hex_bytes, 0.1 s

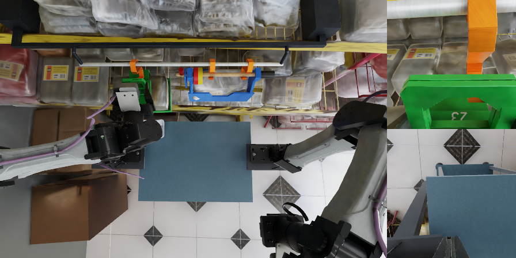R 195 561 -193, -10 98 -17, -100 -10 1, 0. L -186 563 201, -5 23 97, 100 4 4, 64. Camera 775, -2 99 13, 100 2 0

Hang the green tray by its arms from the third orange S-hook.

800800800800800800FFF8037FF814800800800BED
